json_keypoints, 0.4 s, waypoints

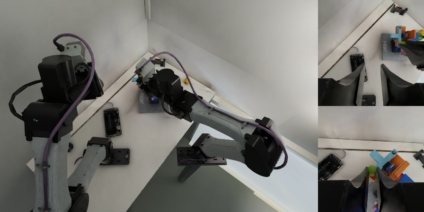R 247 54 204, 65 71 -26, 75 -65 12, 12. L 164 182 325, 85 -9 -51, 0 -99 17, 26. Camera -192 -8 837, 47 -2 -88, -2 -100 1
{"right": {"points": [168.2, -31.2, 235.0, 234.5, 64.4, 201.6, 258.8, 43.5, 205.5]}, "left": {"points": [61.9, 192.4, 387.0, 164.4, 159.3, 329.3, 164.3, 204.8, 321.4]}}

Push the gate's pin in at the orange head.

{"right": {"points": [180.3, -29.8, 255.6, 245.3, 61.2, 211.0, 260.4, 48.1, 210.8]}, "left": {"points": [61.7, 192.5, 386.9, 164.2, 159.2, 329.3, 164.0, 205.0, 321.3]}}
